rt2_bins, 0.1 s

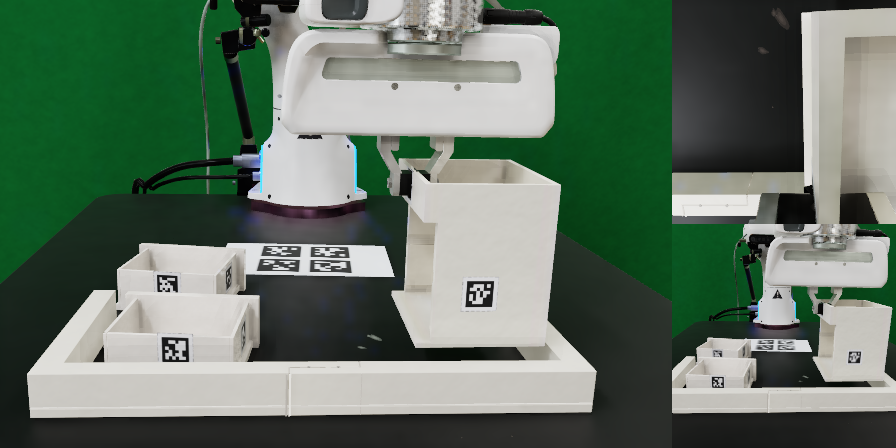R 581 41 151, -1 0 -100, 2 100 0, 4. Camera 1107 -76 242, -97 11 -23, 10 99 3

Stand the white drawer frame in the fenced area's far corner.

0 129 129 121 128 126 127 255
